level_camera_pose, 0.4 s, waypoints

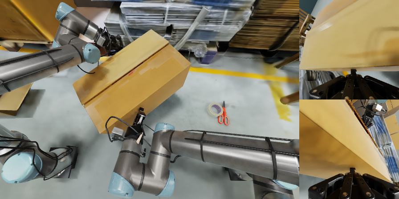R -45 517 177, 13 40 91, 40 -86 32, 0. L -154 490 536, 69 72 3, -63 62 -47, 0. Camera 854, -1 91 41, 100 1 0
R489629294513540591540414532000 L461623384569572503437562453000

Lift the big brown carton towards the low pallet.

R485629295509539592538414533000 L454622382569572504438562452000
